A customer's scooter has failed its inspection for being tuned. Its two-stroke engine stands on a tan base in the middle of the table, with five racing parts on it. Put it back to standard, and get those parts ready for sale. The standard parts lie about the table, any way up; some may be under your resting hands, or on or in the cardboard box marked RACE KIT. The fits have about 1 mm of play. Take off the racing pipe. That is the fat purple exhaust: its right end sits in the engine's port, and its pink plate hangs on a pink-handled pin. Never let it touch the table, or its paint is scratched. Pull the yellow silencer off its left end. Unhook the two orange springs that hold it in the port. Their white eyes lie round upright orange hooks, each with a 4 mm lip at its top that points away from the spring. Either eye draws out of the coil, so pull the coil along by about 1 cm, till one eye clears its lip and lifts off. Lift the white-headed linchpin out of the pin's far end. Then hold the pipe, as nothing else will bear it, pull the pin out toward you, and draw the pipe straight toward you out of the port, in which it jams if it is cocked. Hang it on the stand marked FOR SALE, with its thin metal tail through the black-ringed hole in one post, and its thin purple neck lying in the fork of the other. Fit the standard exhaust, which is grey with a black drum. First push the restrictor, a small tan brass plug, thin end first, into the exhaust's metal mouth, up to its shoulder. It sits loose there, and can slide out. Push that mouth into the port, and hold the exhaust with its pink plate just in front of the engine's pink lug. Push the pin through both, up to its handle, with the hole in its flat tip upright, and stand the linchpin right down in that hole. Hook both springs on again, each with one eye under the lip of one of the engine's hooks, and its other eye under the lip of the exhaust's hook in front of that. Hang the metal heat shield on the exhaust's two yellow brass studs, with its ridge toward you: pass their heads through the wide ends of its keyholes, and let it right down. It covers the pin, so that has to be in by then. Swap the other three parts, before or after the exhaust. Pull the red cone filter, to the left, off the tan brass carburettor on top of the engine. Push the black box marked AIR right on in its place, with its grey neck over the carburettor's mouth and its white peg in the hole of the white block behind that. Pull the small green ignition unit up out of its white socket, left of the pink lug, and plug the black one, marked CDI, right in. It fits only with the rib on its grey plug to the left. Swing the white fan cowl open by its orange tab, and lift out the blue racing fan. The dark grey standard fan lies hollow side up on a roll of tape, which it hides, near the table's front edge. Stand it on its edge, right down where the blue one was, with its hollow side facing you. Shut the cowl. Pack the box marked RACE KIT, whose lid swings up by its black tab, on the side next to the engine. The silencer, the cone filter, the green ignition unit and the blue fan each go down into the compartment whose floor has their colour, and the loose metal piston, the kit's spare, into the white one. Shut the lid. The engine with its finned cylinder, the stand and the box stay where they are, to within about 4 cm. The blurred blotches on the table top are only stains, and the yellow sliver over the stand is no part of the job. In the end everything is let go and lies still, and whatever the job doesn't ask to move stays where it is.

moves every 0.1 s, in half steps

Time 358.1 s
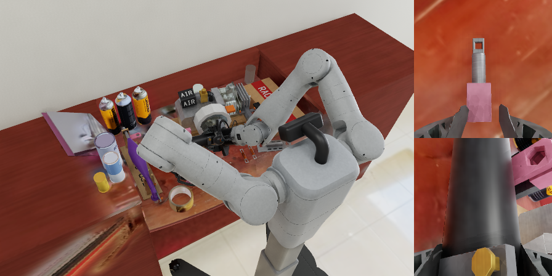C549 R488774482423554534481430568048e586677480 L475790445506596526598500478029e467660384

L501526508
L502526506
L502518504
L500512502
L500506502500500502471
